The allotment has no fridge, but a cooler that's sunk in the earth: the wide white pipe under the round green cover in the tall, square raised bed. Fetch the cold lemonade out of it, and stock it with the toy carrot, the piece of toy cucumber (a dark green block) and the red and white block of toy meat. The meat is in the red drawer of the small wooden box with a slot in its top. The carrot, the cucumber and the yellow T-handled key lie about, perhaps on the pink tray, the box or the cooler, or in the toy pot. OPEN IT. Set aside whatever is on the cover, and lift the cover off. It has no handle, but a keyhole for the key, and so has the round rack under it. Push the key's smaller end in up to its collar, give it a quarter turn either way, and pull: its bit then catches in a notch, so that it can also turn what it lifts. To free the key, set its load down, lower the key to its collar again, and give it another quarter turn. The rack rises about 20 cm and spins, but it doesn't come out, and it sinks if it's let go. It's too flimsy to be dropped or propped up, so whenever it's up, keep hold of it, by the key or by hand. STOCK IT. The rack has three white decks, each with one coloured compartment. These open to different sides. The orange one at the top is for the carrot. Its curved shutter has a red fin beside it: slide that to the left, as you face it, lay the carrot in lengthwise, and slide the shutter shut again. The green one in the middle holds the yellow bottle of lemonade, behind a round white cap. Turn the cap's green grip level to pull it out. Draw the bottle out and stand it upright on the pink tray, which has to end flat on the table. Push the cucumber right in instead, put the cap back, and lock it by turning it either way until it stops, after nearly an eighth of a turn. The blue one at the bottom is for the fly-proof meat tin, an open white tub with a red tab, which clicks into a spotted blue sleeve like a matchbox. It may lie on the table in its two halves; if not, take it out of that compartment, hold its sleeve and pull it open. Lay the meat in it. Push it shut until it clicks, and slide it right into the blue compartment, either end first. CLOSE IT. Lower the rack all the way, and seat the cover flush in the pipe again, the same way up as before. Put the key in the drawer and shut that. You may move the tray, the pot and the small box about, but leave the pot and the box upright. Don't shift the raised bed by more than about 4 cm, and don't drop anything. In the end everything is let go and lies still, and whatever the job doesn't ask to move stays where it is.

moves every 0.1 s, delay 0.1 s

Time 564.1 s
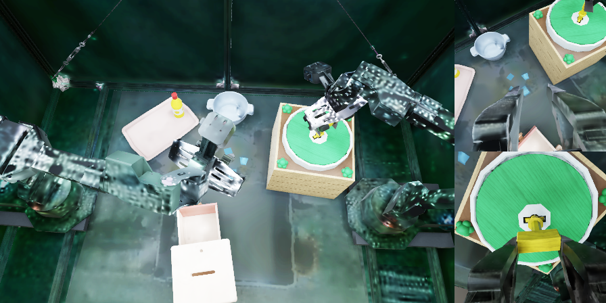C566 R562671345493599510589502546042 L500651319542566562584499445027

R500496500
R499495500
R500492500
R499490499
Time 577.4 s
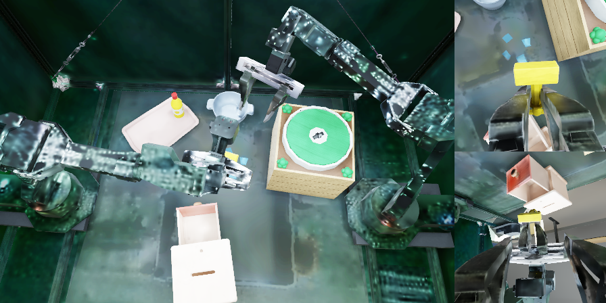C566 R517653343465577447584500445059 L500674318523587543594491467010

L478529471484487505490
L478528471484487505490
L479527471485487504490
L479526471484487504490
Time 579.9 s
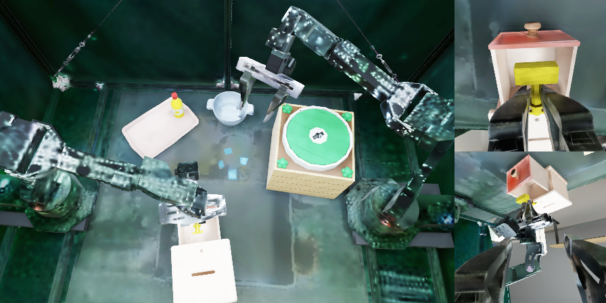C566 R517654343465577447584500445059 L482699293501600499599499514010

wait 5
L501501500
L502503499
L501510498500501502490
L502516497500502502490
L502524497
L501529498
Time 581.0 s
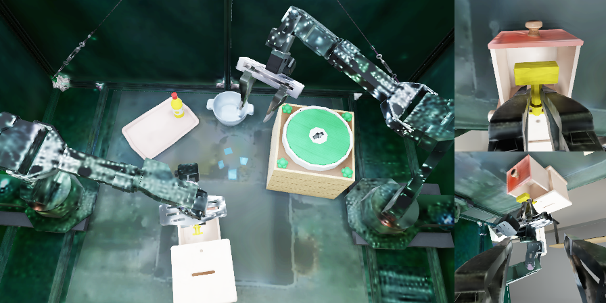C566 R517654343465577447584500445059 L482701292501600499599499514010

L500532499
L500533499
L500534500
L499533500
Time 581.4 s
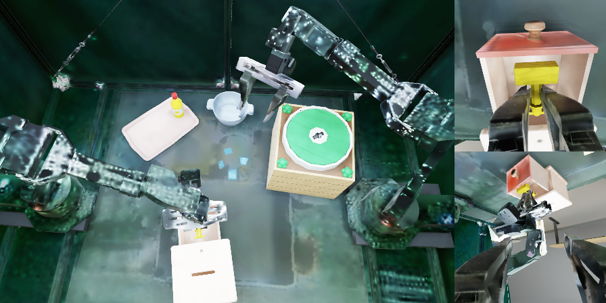C566 R517654343465577447584500445059 L482710291501600499599500514010

L499524500
L499521501
L499521500
L498520500
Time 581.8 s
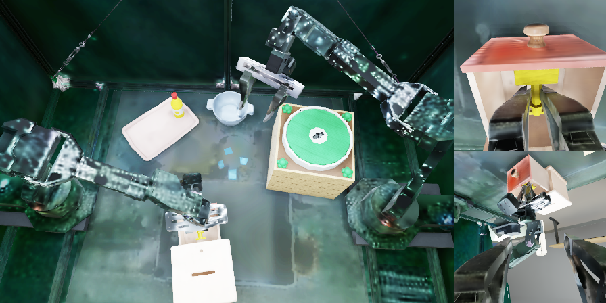C566 R517654343465577447584500445059 L482716291501600498599499514010

L498518501
L498516501
L498515501
L498514501
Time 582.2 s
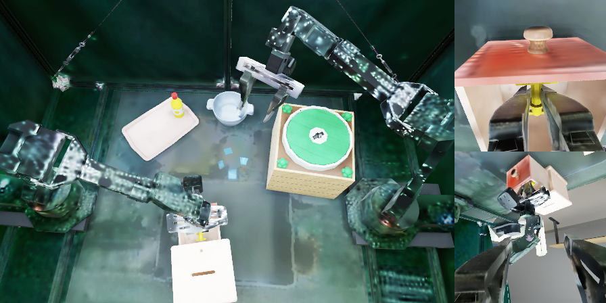C566 R517654343465577447584500445059 L482720291501600498599499514010

L498514501
L498514501
L498512501
L498511501
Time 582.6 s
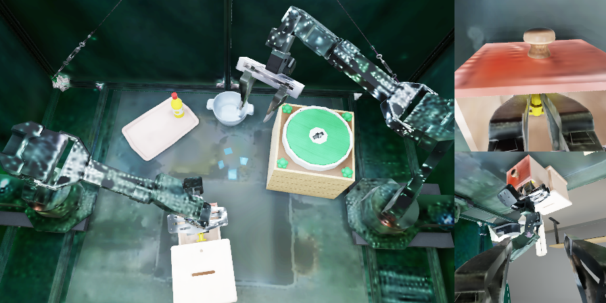C566 R517654343465577447584500445059 L482723291501600498599499514010

L498509501
L498508501
L498507500
L498507501
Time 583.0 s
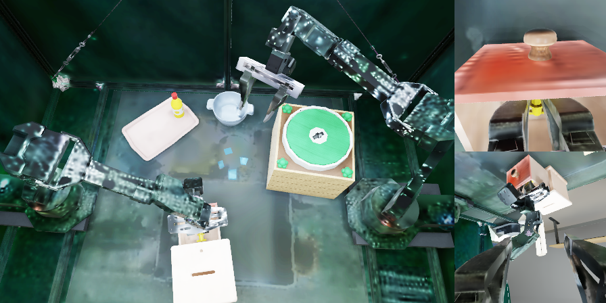C566 R517654343465577447584500445059 L482724291501600498599499514010

L498506501
L498505501
L499503500
hold
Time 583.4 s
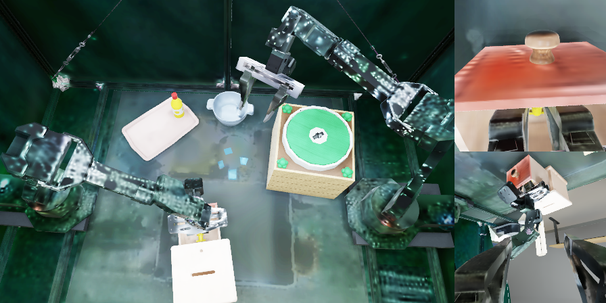C566 R517654343465577447584500445059 L482725291499600499599501513010

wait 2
L500501501500500500514
L500500501501500500514
L501500500501500500512
hold
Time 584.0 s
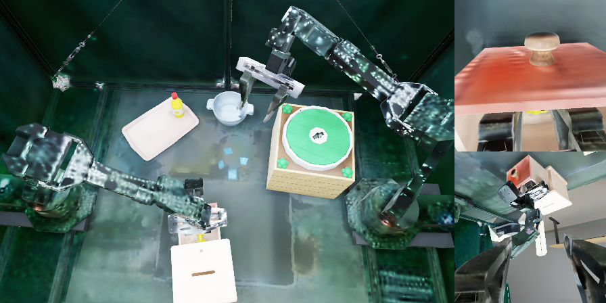C566 R517654343465577447584500445059 L482725292499600499599501512022

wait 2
L501498500
L501495500
L501492500
L502483499
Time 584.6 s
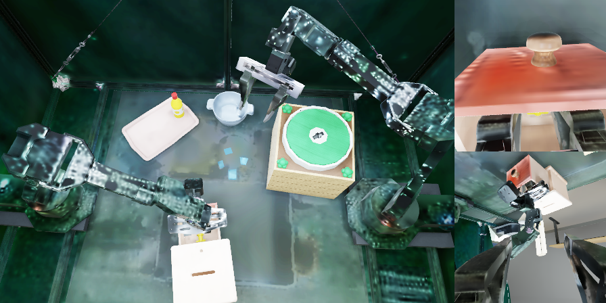C566 R517654343465577447584500445059 L481725292498600500599502512023

L503475499
L503467499
L504464500
L504461499
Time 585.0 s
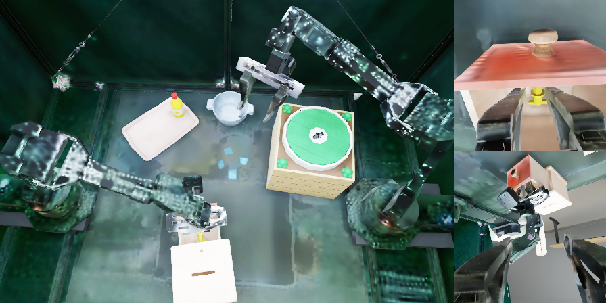C566 R517654343465577447584500445059 L481719292497600500599503512023

L503459499
L503456499
L503454499
L503461499
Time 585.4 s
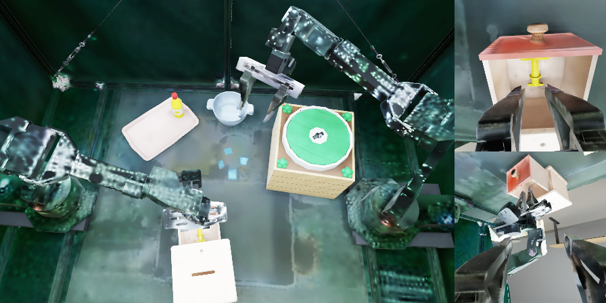C566 R517654343465577447584500445059 L481708292497600500599503512023

L502469500
L502480499
L502487499
L502491500
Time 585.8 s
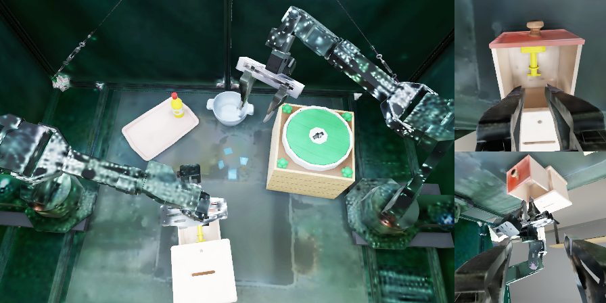C566 R517654343465577447584500445059 L481700292497600500599503512023

L502492499
L502492499
L502494499
L501497500
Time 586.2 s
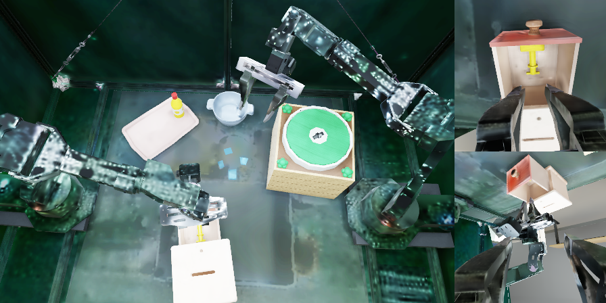C566 R517654343465577447584500445059 L482699292499600500599501513023

hold
hold
hold
hold
L499496507499500500485
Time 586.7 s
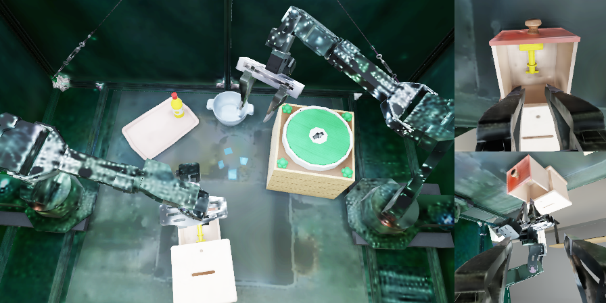C566 R517654343465577447584500445059 L482698292499600500599501513023

L498493513498500500485
L496494527496500499492
L495499540495500499500
L494503536496499499500
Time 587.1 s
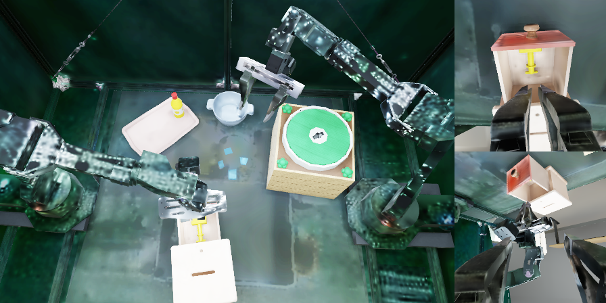C566 R517654343465577447584500445059 L482695296501600496599500511008

L494516533497499500500
L493525530497500500500
L493529531496500500500
L493535528496499501500
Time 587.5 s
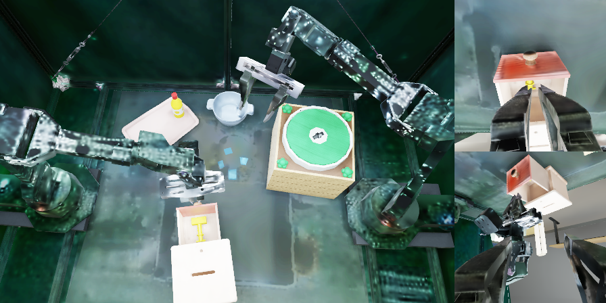C566 R517654343465577447584500445059 L481699307503600492599498512008

L493540524497499501500
L493538516498500502500
L494538510
L495540505499500503500
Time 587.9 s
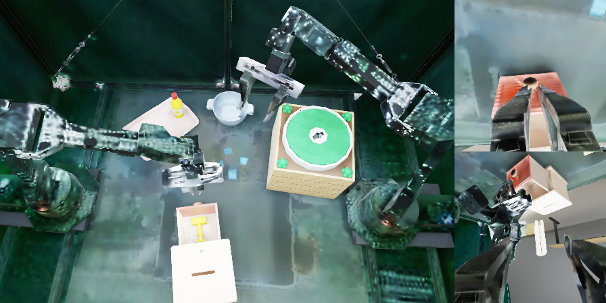C566 R517654343465577447584500445059 L481708314505599488599497512008

L496536496
L496530490499500503500
L497522483
L498515476
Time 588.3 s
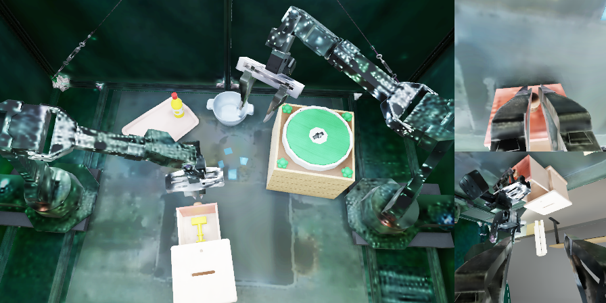C566 R517654343465577447584500445059 L481717312505599488599496513008

L498512473
L499510473
L500509473
L502508473
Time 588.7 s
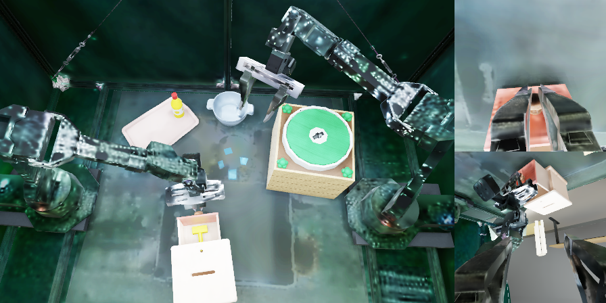C566 R517654343465577447584500445059 L481718304504599487599498513008

L503507473
L503507473
L502507475
L502507475
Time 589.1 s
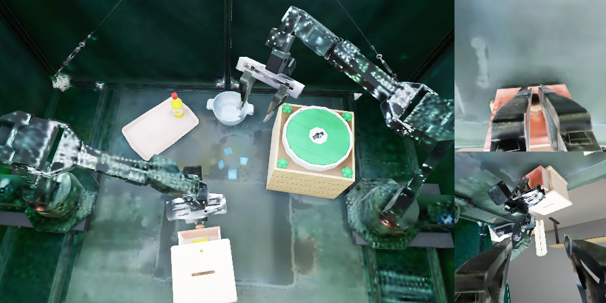C566 R517654343465577447584500445059 L483718295504599487599498513008

L502507479
L501507481
L500507484
L499507486
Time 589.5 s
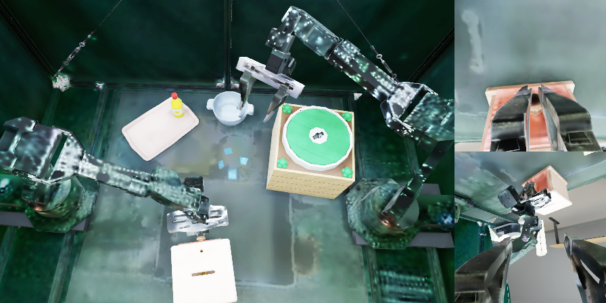C566 R517654343465577447584500445059 L484718288504599487599498513008

L500507490
L499507492
L498507494
L499506495
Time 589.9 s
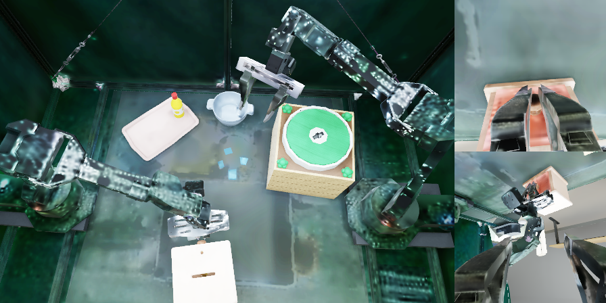C566 R517654343465577447584500445059 L484718286504599488599498513008

L497507495
L497507496
L497502499
L497498503
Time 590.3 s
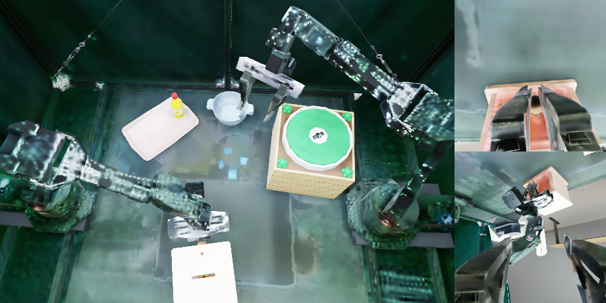C566 R517654343465577447584500445059 L484719285503599488599498512008

L498486510
L497479516
L498471522
L500468526
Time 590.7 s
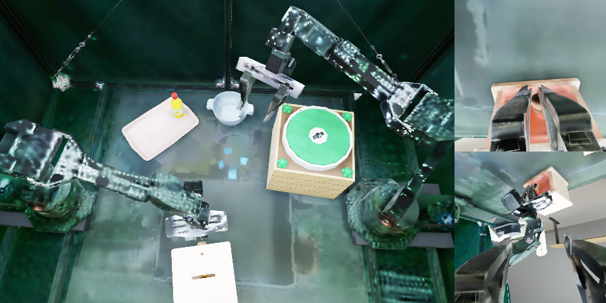C566 R517654343465577447584500445059 L482716286501599488599501511008

L500474523
L500480518
L501487513
L502491510
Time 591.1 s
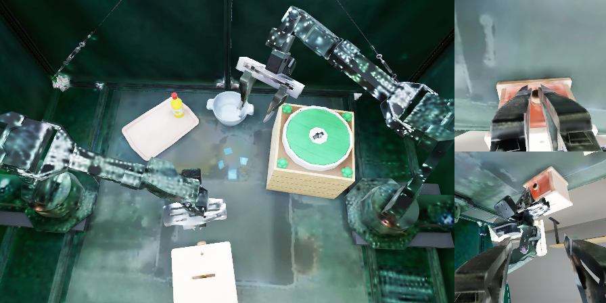C566 R517654343465577447584500445059 L482709291501599487599501512008

L502494509
L503494508
L503494508
L502494508
L502496506
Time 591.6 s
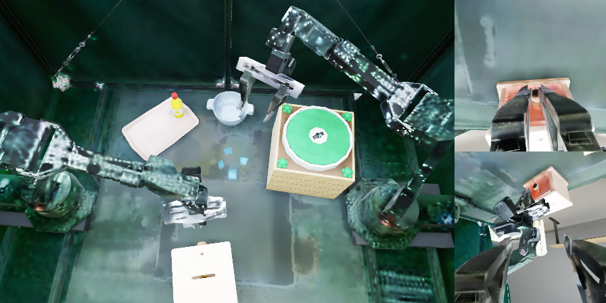C566 R517654343465577447584500445059 L482708292502599487599500512008

L501497504
hold
hold
hold
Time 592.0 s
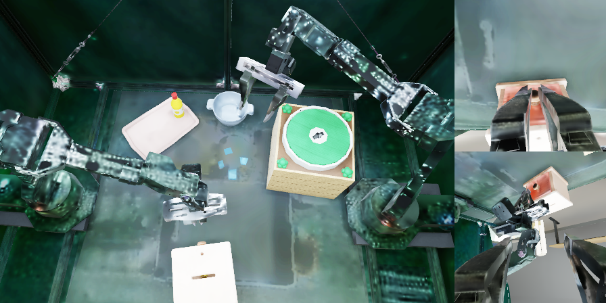C566 R517654343465577447584500445059 L482707293502599487599499512008

hold
hold
L498498502500500500540
L496494503500500500540
L491488509500500500539
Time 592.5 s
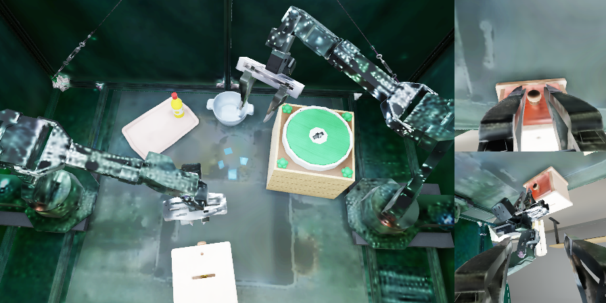C566 R517654343465577447584500445059 L482707294503599487599499512031

L487483513500500500519
L482481515500499501507
L481481516
L481481515
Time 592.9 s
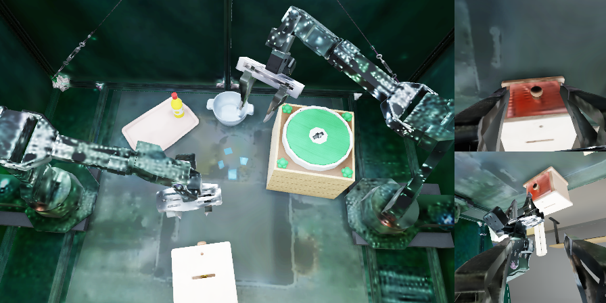C566 R517654343465577447584500445059 L479699298504599487599497513059

L481482515
L484488512
L488493508
L492500503
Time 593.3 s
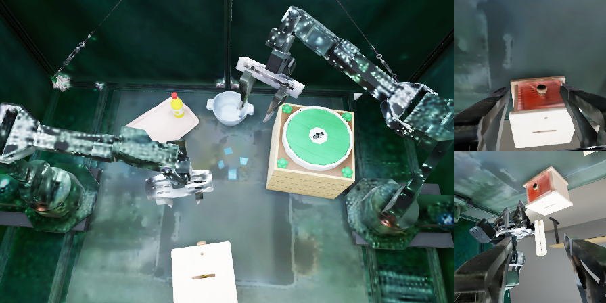C566 R517654343465577447584500445059 L475692303504599487599497513059

L494503501
L496505501
L496505500
L496506500
L496505500
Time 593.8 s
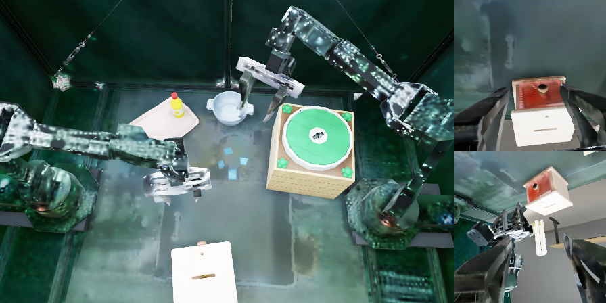C566 R517654343465577447584500445059 L474691304504599487599497513059

L497504500
L499502500
L499503500
hold
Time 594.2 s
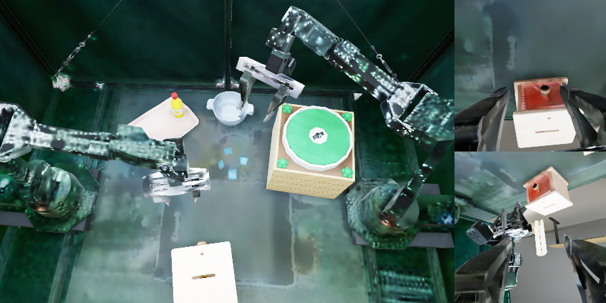C566 R517654343465577447584500445059 L473692304503599487599498513059

hold
hold
hold
hold
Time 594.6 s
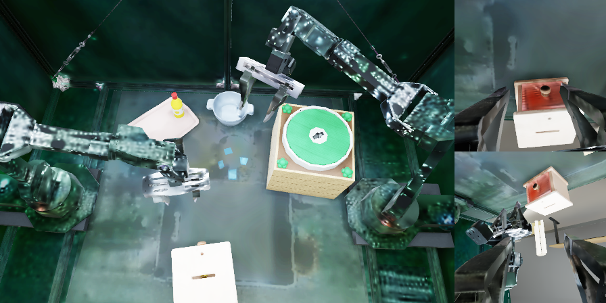C566 R517654343465577447584500445059 L473692304503599487599498513059

hold
hold
hold
hold
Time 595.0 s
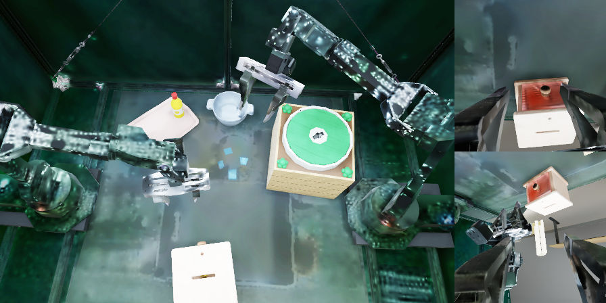C566 R517654343465577447584500445059 L473692304503599487599499513059

hold
hold
hold
hold
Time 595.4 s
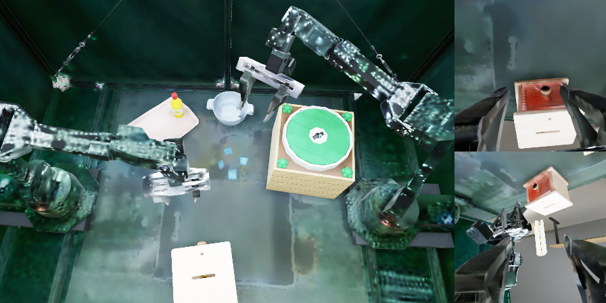C566 R517654343465577447584500445059 L473692304503599487599499513059

done
